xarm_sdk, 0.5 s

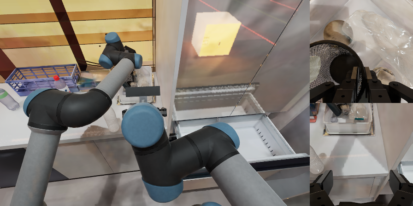R 337 -62 661, 68 -3 -73, -5 -100 0, 70. L 872 11 444, 19 -24 -95, -77 -64 1, 8. Camera -8 -58 1094, 66 -8 -75, -12 -99 0
right.set_servo_cartesian([336.9, -62.3, 660.6, -179.8, -43.3, -3.0])
right.set_gripper_position(700)
left.set_servo_cartesian([871.5, 11.1, 443.8, 179.7, -17.6, -49.9])
left.set_gripper_position(76)

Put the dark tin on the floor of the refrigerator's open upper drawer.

right.set_servo_cartesian([336.9, -62.3, 660.5, -179.9, -43.2, -2.8])
left.set_servo_cartesian([846.2, 42.3, 596.9, 179.9, -17.9, -49.9])
left.set_gripper_position(1)
